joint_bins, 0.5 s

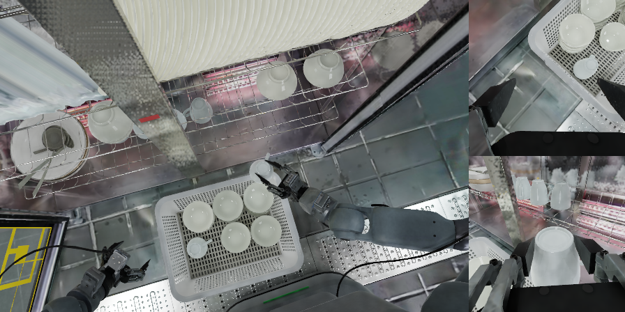R joints -42 32 -42 118 45 3 28, 442 -50 331, 79 52 -33, 56 -83 3, 52. L joints 108 -31 -66 -107 -17 27 62, 327 402 302, 34 -41 -85, -77 -64 1, 100. Camera 296 95 1318, 21 -7 -98, -32 -95 0

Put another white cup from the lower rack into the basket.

121 144 120 128 109 113 120 28 128 128 128 128 128 128 128 255
